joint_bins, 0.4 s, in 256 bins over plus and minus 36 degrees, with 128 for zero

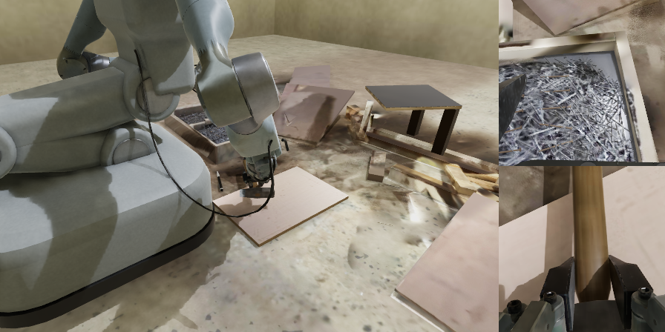R joints -85 37 -6 100 6 -10 -15, 218 -168 74, 32 49 -81, 88 -47 7, 25. L joints 92 -70 -26 -115 -17 29 -5, 415 226 226, 79 -9 -61, -14 -99 -3, 101. Camera -360 -881 685, 53 69 -50, 79 -61 0

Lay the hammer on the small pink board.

107 140 147 121 146 134 167 0 128 128 128 128 128 128 128 255
